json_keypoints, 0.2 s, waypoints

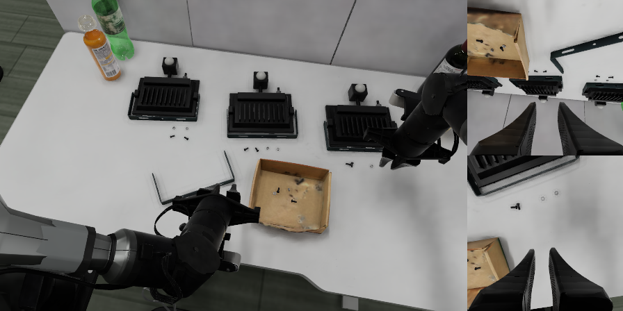R 353 -279 123, 1 -1 -100, -18 -98 1, 14. L 220 29 139, 73 -5 -68, -1 100 -8, 23. Camera 13 -28 705, 45 9 -89, 19 -98 0
{"right": {"points": [351.0, -278.2, 242.7, 355.7, -262.4, 122.7, 349.5, -296.1, 122.9]}, "left": {"points": [132.0, 34.5, 220.4, 219.3, 50.3, 136.8, 220.0, 7.6, 140.4]}}

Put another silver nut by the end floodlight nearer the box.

{"done": true}
